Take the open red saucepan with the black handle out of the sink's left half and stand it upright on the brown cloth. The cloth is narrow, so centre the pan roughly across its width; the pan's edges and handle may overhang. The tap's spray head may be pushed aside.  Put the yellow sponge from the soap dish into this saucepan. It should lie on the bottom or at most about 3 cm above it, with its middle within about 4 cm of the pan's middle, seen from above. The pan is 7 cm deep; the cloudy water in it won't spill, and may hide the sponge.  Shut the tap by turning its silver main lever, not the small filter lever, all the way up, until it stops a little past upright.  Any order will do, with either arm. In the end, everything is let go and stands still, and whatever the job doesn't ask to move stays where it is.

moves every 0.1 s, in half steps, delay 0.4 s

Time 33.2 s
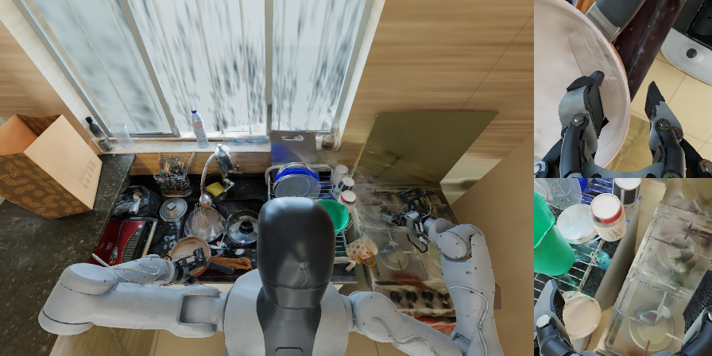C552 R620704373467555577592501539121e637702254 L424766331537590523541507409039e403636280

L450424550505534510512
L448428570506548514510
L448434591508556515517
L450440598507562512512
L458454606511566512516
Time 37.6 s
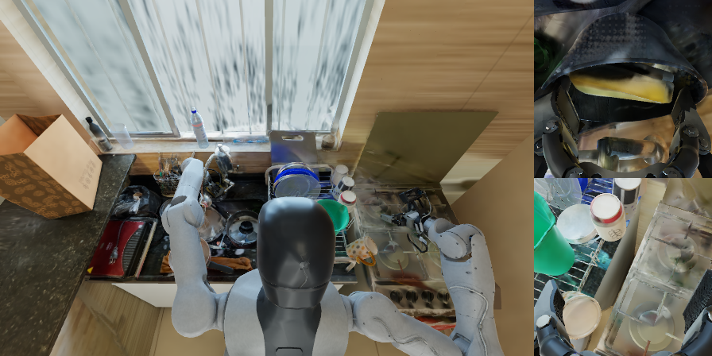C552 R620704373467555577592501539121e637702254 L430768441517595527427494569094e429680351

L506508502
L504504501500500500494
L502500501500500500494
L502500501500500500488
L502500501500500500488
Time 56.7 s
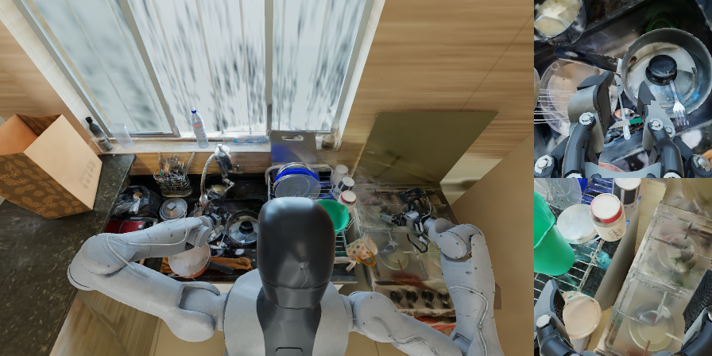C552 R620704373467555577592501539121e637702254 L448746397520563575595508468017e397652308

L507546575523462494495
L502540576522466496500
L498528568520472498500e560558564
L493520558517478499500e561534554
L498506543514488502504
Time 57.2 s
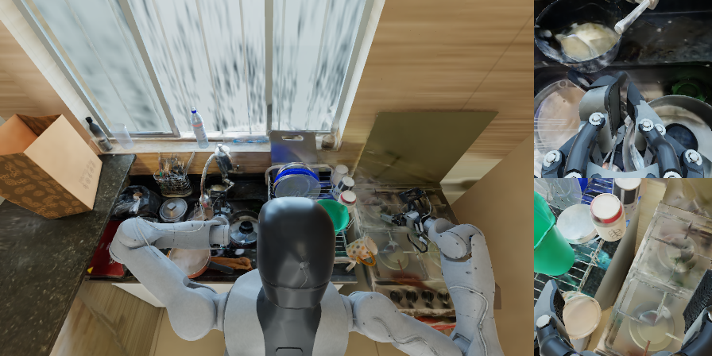C552 R620704373467555577592501539121e637702254 L447755417492542590600503507000e399675330

L498504529508492502500
L500502513
L503500503e514490508
Le512488508
L506496502
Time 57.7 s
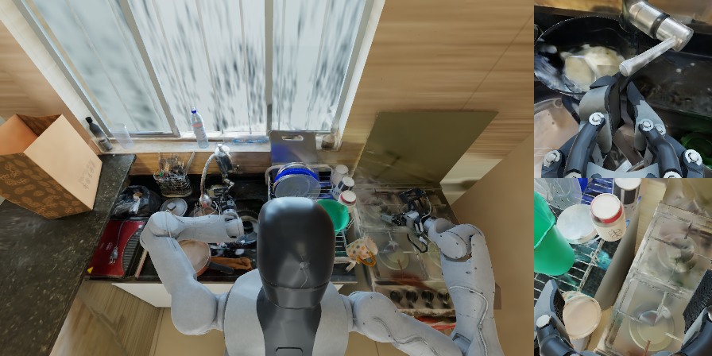C552 R620704373467555577592501539121e637702254 L444759430476530592597500525000e409687342

L506498502
L504498501
hold
hold
hold
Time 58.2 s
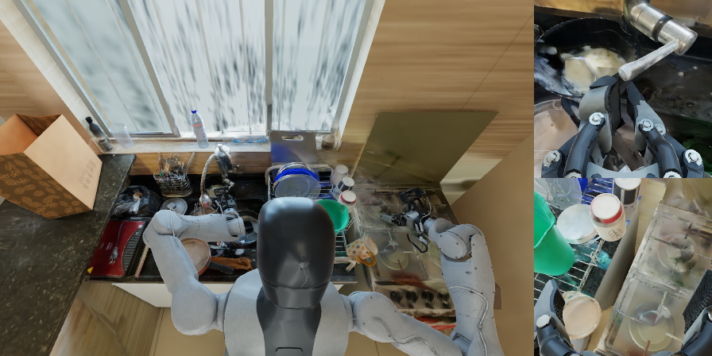C552 R620704373467555577592501539121e637702254 L444759431475529592597500526000e411686343

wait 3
L500490500
L501480502
L499456504e508452500
L496440505e509434497
L503424511
L502428513
L507438519
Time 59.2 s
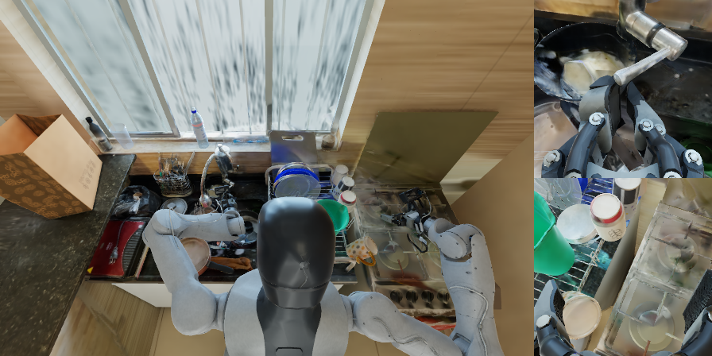C552 R620704373467555577592501539121e637702254 L445756431475530592597500526000e412683343

L513446527e533446502
L517462532e548452512
L520468537
L516486532
L515494527
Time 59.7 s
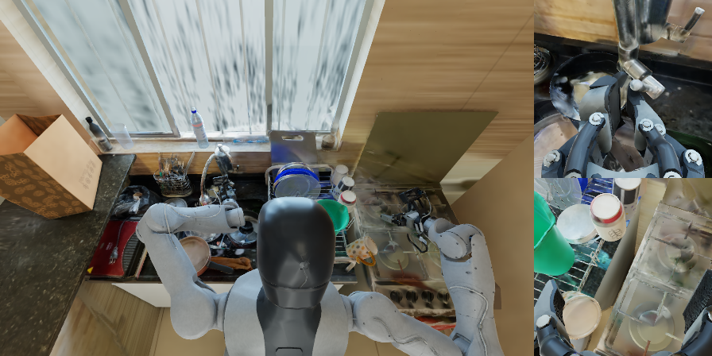C552 R620704373467555577592501539121e637702254 L446741434476531592597499526000e414671342

L511500518e536486511
L509502511e537482509
L504496507
L505496506
L505496504
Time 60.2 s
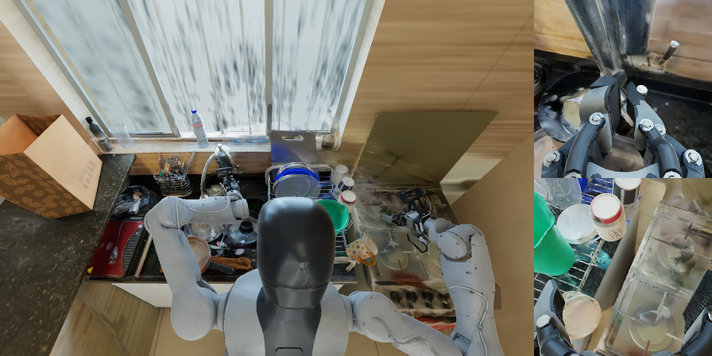C552 R620704373467555577592501539121e637702254 L451738441476530592597499525000e422666344

L505496504
L505496504
L505496504
L507496504
L508496502
L503494497
L500492492
L501488475502500501514
L498486460500500500506e498472487
L512484445498500499514e503466484
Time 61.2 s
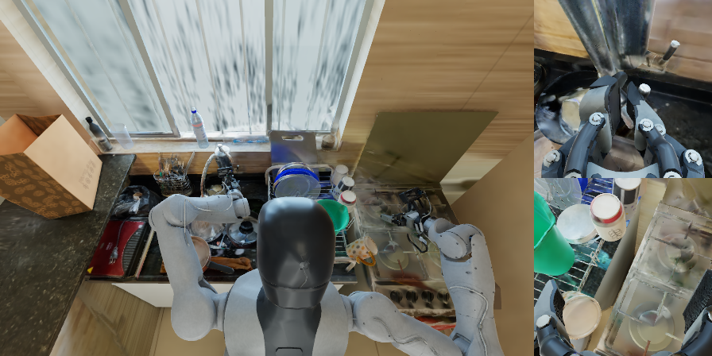C552 R620704373467555577592501539121e637702254 L450738442475530592597500526000e425663344

L522476442501500502510
L534480441500502500534
L536482444501502498527
L532480449501500498538e530464490
L531482451500500500525e543456490
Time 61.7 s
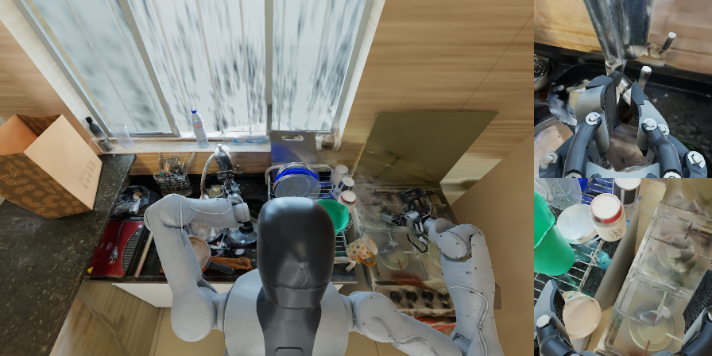C552 R620704373467555577592501539121e637702254 L452734433475529592597501526011e425658342

L525480466501502502523
L516490475500502500511
L507496490500500500506e518484495
L503498497e518488497
hold
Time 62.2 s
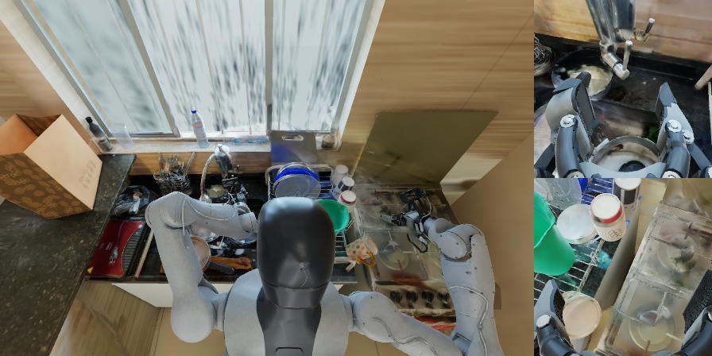C552 R620704373467555577592501539121e637702254 L460730419476529593597500525066e429652340

hold
hold
hold
hold
hold
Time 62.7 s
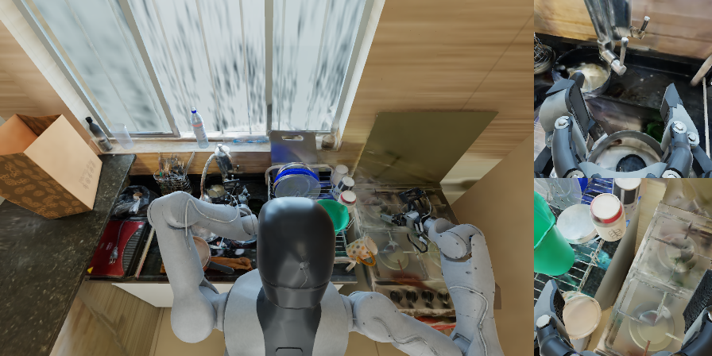C552 R620704373467555577592501539121e637702254 L461729418476529593597500525071e432649339

hold
hold
hold
hold
hold
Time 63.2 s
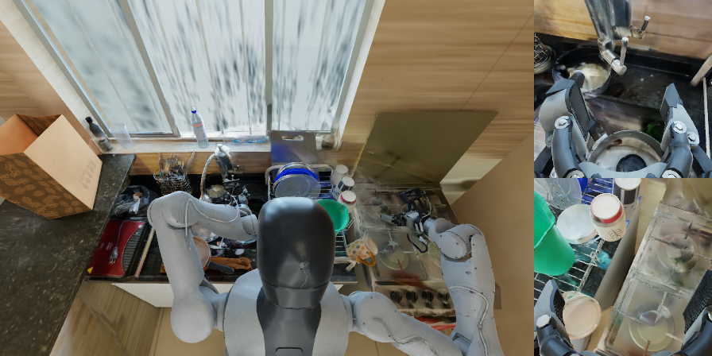C552 R620704373467555577592501539121e637702254 L461729418476529593597500525071e432649339

hold
hold
hold
hold
hold
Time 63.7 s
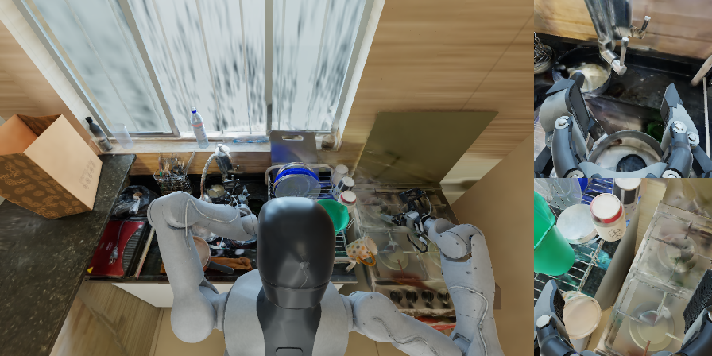C552 R620704373467555577592501539121e637702254 L461729418476529593597500525071e432649339

done
